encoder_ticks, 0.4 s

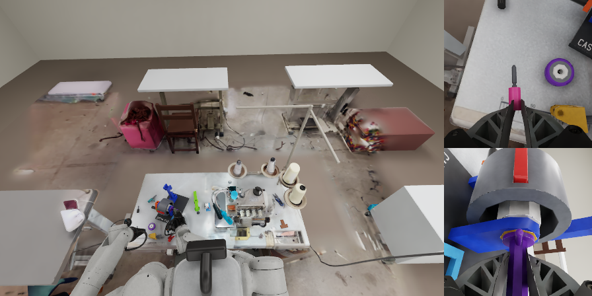R joints -75 -97 22 -73 -53 42 -3, 425 251 77, 86 42 -30, 39 -15 91, 16. L joints -27 27 46 -120 -101 50 36, 292 451 88, 34 11 -93, 21 -98 -3, 11. Camera -71 -56 1216, 66 -2 -75, -5 -100 -2
1196,945,2296,1212,1443,2524,2017,16,1746,2357,2572,682,894,2619,2463,11

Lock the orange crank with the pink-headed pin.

1199,943,2297,1212,1445,2521,2021,1,1901,2293,2367,680,1164,2726,2122,0
